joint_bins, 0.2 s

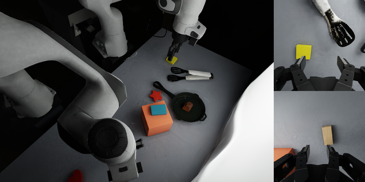R joints -24 15 34 -139 1 148 -3, 461 -127 87, -9 14 -99, -55 -83 -7, 38. L joints -16 -14 39 -164 15 149 -46, 318 359 107, -6 -4 -100, 16 -99 3, 67. Camera 585 -200 701, -36 39 -84, 73 68 0

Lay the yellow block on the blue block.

133 127 123 123 112 137 132 124 133 132 134 125 133 138 139 201
